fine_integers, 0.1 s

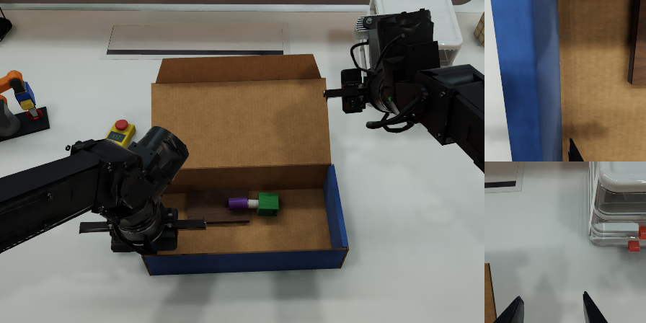R 531 -200 157, 73 2 -69, 5 -100 2, 41. L 331 131 28, 17 3 -99, 3 -100 -2, 21. Camera 11 -7 698, 58 0 -82, 0 -100 0
53120,-20011,15662,-28823,-851,-12407,4079,33126,13133,2780,-31065,-375,-2594,2123

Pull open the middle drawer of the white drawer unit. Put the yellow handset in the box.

54383,-25534,13757,-27947,88,-14676,4228,33065,12682,4722,-31322,-502,-2733,2374
